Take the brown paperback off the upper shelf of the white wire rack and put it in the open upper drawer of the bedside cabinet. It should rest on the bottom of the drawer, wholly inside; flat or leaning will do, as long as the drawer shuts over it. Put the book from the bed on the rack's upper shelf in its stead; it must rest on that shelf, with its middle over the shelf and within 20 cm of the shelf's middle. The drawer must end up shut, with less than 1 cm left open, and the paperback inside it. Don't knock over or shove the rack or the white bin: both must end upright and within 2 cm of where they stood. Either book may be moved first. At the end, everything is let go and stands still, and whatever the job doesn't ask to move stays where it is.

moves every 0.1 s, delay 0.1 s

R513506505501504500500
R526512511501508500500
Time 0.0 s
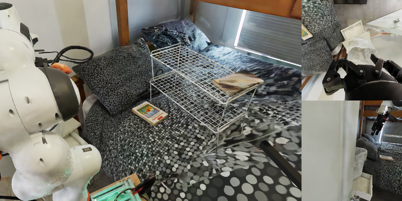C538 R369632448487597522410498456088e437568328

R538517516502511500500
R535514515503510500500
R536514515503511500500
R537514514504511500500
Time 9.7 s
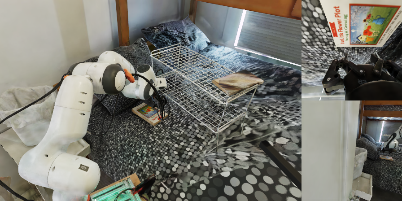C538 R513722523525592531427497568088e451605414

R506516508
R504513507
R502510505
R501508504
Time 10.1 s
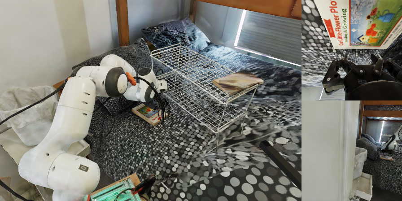C538 R514727525526592531427498568088e452610416

R501508503
R501508502
R501509502
R501507502
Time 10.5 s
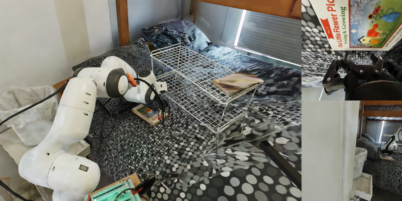C538 R514729525526592531427498568088e452611417

R500504502
R500501502
hold
hold
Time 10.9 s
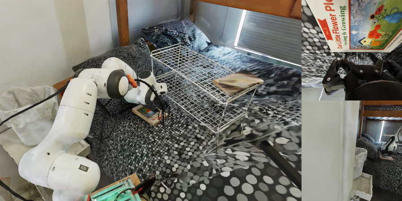C538 R515730525526591532427497568088e453613418

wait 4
R498502498499501501500
R497504496
R495506495498501502500
R494507493498500502500
R491506492497498503500
R489504490496495504500
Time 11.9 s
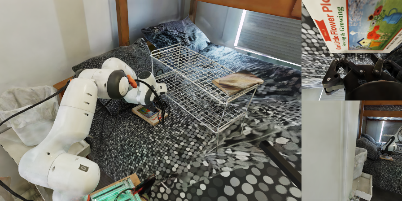C538 R513732525525592531427497568088e453613418

R487502489495493504500
R486500487494491504500
R483498484493489505500
R479497481492487505500
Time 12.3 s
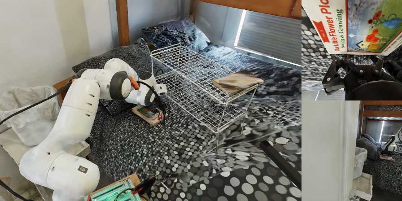C538 R511732525519593532421495562088e456612416

R475498478490485506500
R472498475490484506500
R470499472489483506500
R469500469488483506500
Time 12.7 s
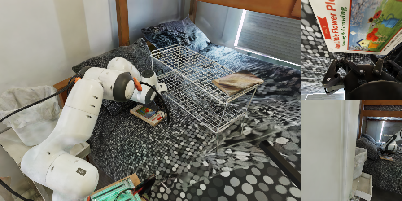C538 R507731525512595530415494552088e459611414

R469501467489482505500
R470502465490481504500
R470502463491481503500
R471501461492480502500
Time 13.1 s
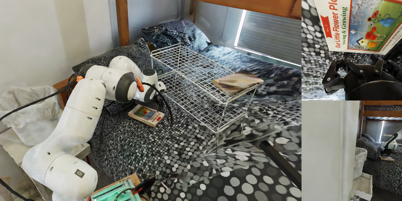C538 R500731521503596527407493536088e461607411

R474500460493481502500
R476500460493483501500
R480500462494485501500
R485500466494489500500
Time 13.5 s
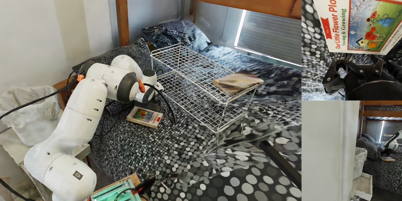C538 R495731517498597526403492524088e463605409

R487500469495491500500
R488500470495491499500
R488501469495490499500
R488501469495490499500
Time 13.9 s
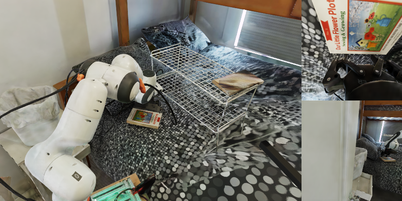C538 R493730515496597526402492516088e464603407

R489501469495491499500
R491502471495493499500
R494501474495495499500
R495501476495496499500
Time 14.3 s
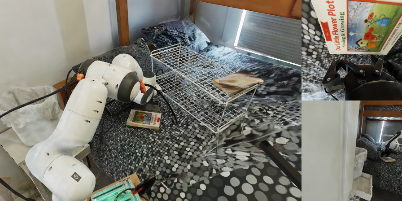C538 R491730513495597525401492512088e464602406

R496501478495496499500
R496501478495497499500
R497501479495497499500
R497501479496497499500
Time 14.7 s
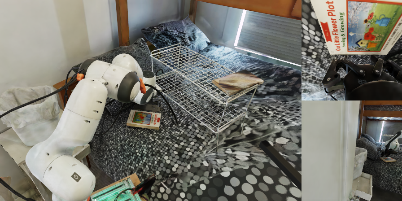C538 R491730512495597525401492511088e464601406

R497501479496497499500
R497501479496497499500
R497501479495497499500
R497500480496497499500
R497500481496498499500
R497500483496498499500
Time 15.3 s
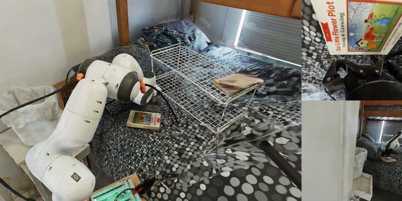C538 R491730511495597524401492510088e464601405

R497501484496498499500
R497501485496498499500
R498501486496499499500
R498501486496499499500
R498501486496499499500
R498501486496499499500
R498501486496499499500
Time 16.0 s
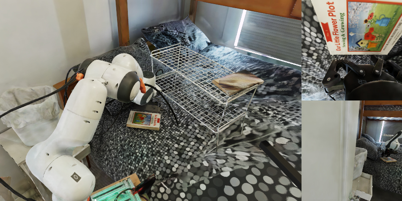C538 R491730511495597524401492510088e464600405

R498500487497499500500
R499500489
R500500492
R501501495
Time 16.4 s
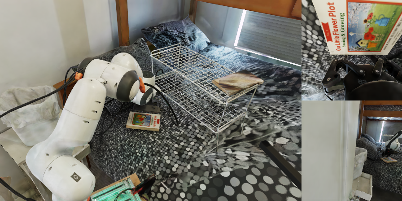C538 R490730508495597522401493509088e464599404

R501501497
hold
hold
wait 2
R501486501499500500460
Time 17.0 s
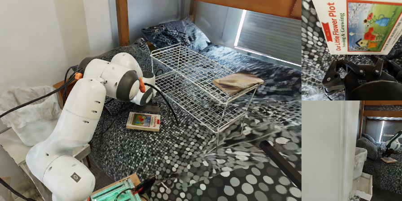C538 R490731507495598521401492509088e463598404

R501471504500500500460
R501452505501502499460
R501438506502503498460
R498425501504507498460
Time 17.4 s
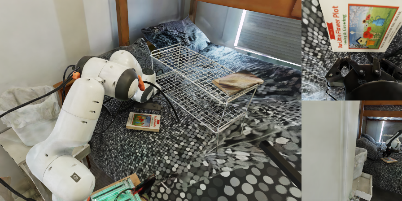C538 R492720507496598521401494510054e461593399

R495418495505511497460
R493415490506513497460
R492414487507514497461
R491414486507514497470
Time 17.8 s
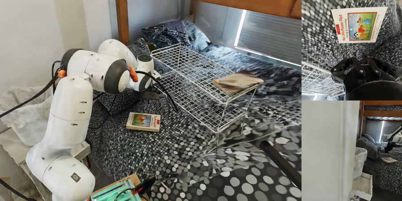C538 R492700505502597525402497518021e454583391

R491415486507515498479
R490415486508515498489
R491415487508515498500
R491415488508514498500
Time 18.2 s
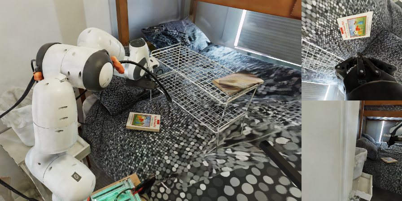C538 R491676500509595529405500531000e445573378

R491415488508514497500
R495416489508514497500
R498417489508514496500
R508419487508514496500
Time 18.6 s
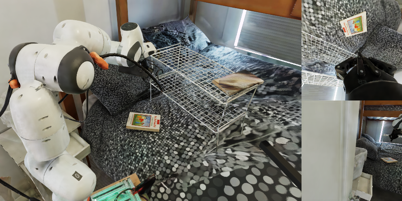C538 R491652495517593533410501544000e436567366

R517422486509514496500
R531429486508514496500
R542436486508514497500
R547450491507512497500
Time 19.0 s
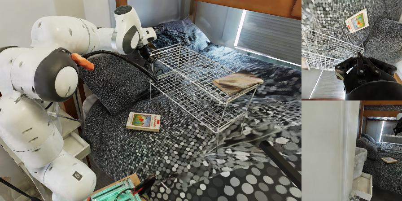C538 R499633487526590536417502556000e431565356

R548463496506509498500
R547472500505507498500
R534479506504505499500
R535482508503504499500
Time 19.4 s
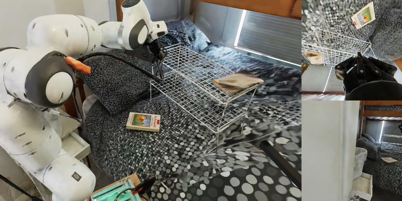C538 R512625480531588536423501564000e431565354

R538484509503503498500
R546485508503503498500
R540487510503502498500
R542487511503501498500
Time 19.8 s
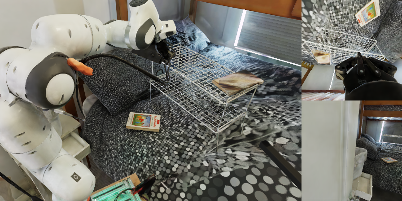C538 R522624477534587535427501568000e433565354

R544487512504501498500
R549486511504501497500
R541487514504500498500
R543487514505500498500
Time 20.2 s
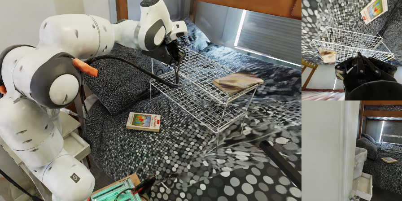C538 R534623473536587534429502571000e436566356

R545487515505501498500
R550486514506501498500
R540487516505500498500
R542488516505501497500
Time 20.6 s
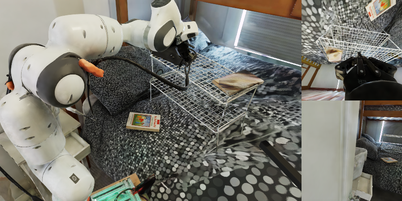C538 R545622469538586533432502573000e439566359

R544488515505501497500
R548488514506501497500
R553488511506502497500
R556489509506502497500
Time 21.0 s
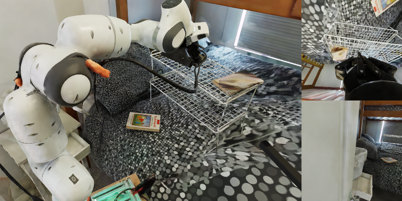C538 R557622465541585532436502577000e444568362

R551489511505502497500
R552490511505502497500
R552490510505503497500
R547490512505502497500
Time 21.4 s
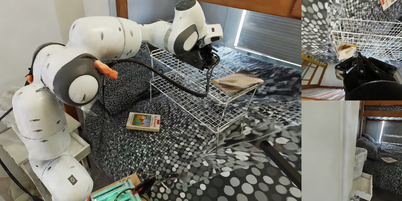C538 R568622461543585531440501580000e448569365

R549491510504502496500
R550492509504503496500
R543492511504502496500
R545492511505502497500
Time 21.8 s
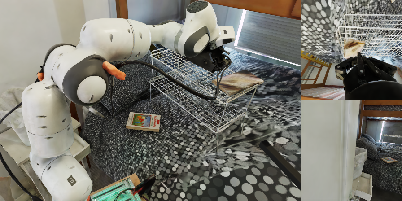C538 R580622457546584529444502583000e453571367

R543492511505502497500
R543492511504502496500
R534492514504500496500
R530492516504500497500
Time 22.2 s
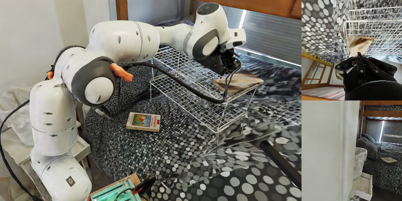C538 R589623453548584527448501586000e457573370

R526492517504499497500
R526491516503499497500
R524492516503499497500
R522492516503499497500
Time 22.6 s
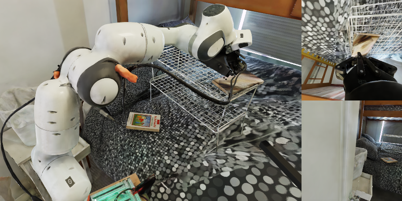C538 R594623452549583527451501587000e460575371

R520493517503499497500
R519493517503498498500
R518493517503498498500
R517493517503498498500
